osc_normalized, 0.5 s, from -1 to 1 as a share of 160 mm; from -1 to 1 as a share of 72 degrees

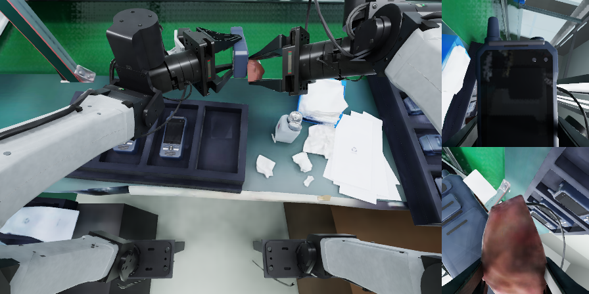R 340 -74 241, 31 81 -50, -80 -6 -60, 42. L 380 -31 244, 50 -85 -13, 28 1 96, 54. Camera 47 -3 546, 40 -1 -92, 0 -100 1

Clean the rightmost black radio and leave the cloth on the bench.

[-0.056, -0.273, -0.002, 0.000, -0.004, 0.019, 1.00, 0.003, 0.001, 0.001, -0.001, 0.001, 0.004, 0.73]
